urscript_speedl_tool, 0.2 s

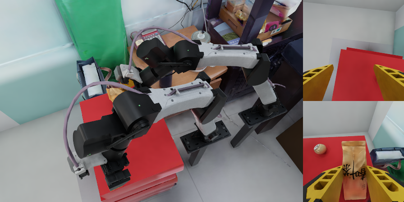R -115 611 389, -79 56 -24, -29 0 96, 44. L -154 589 141, -42 88 -24, -50 0 87, 90. Camera 916, -3 86 51, 100 4 0

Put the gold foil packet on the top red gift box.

speedl(in_tool([-0.022, 0.001, 0.045, 0.01, -0.04, 0.00]), a=5) # right
rq_move(145) # right
speedl(in_tool([0.000, 0.000, 0.000, 0.00, 0.00, 0.00]), a=5) # left
rq_move(11) # left
